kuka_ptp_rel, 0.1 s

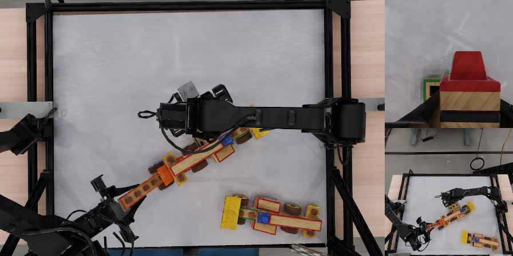R joints -3 122 100 -60 13 56, 62 -18 73, 23 12 -97, 49 -87 0, 31. L joints -49 98 64 -40 -54 -71, -166 133 128, 41 -72 -56, 87 49 0, 31. Camera 0 -11 858, 0 0 -100, -1 -100 0

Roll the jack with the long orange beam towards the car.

R: PTP_REL {A1 0.93, A2 -0.80, A3 -1.20, A4 0.20, A5 0.15, A6 0.94}
R: GRIP(0.0)
L: GRIP(0.0)
